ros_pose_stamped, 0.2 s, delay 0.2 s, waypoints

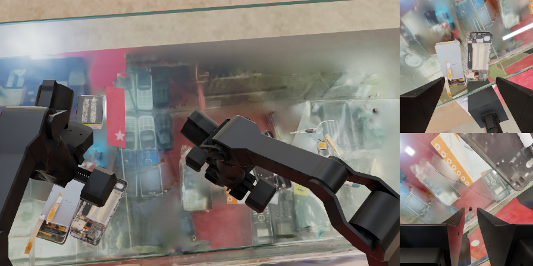R 279 -39 20, -1 -2 -100, -66 -75 2, 18. L 274 265 126, -3 1 -100, -47 -88 1, 78. Camera -6 49 920, 42 -4 -91, -9 -100 0
right_pose: {position: {x: 0.2794, y: -0.0389, z: 0.0199}, orientation: {x: 0.937, y: -0.350, z: -0.001, w: 0.010}}
right_gripper: {position: 0.0183}
left_pose: {position: {x: 0.2741, y: 0.2651, z: 0.1261}, orientation: {x: 0.970, y: -0.243, z: -0.016, w: 0.001}}
left_gripper: {position: 0.0783}

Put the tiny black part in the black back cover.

right_pose: {position: {x: 0.2793, y: -0.0391, z: 0.0125}, orientation: {x: 0.938, y: -0.348, z: -0.002, w: 0.010}}
right_gripper: {position: 0.0192}
left_pose: {position: {x: 0.2744, y: 0.2646, z: 0.1256}, orientation: {x: 0.971, y: -0.240, z: -0.015, w: 0.000}}
left_gripper: {position: 0.0776}
